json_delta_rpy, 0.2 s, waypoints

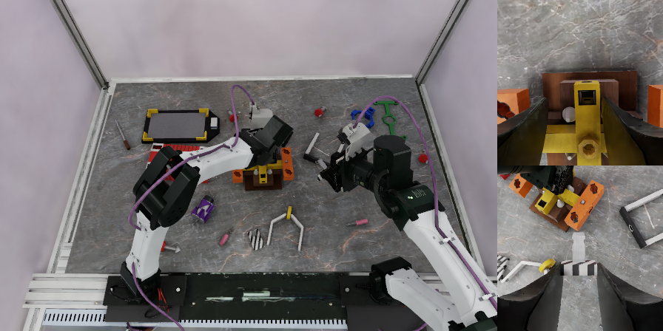R 255 -168 202, 67 57 -47, 59 -80 -12, 32. L 392 10 59, 68 6 -73, 2 -100 -6, 50. Camera -172 6 956, 50 3 -86, 1 -100 -3

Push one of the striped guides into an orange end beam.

{"right": {"position": {"x": 16.7, "y": 1.3, "z": -24.6}, "rotation": {"roll": -13.8, "pitch": 5.7, "yaw": 17.8}, "grip": 0.21}, "left": {"position": {"x": -2.1, "y": -11.5, "z": 26.6}, "rotation": {"roll": -4.8, "pitch": -3.1, "yaw": -0.6}, "grip": 0.61}}
